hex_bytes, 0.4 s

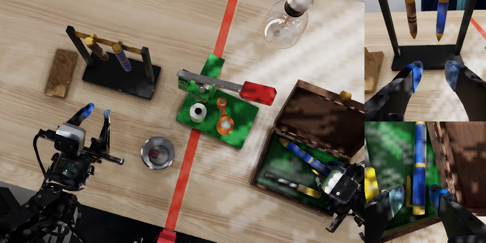R 286 790 75, -39 72 58, 54 -33 77, 29. L -160 732 190, 32 17 93, 95 0 -33, 27. Camera 818, 0 98 22, 100 0 0

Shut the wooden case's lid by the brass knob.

92E88C6BD7FB81483CB0D800800800800800800B42
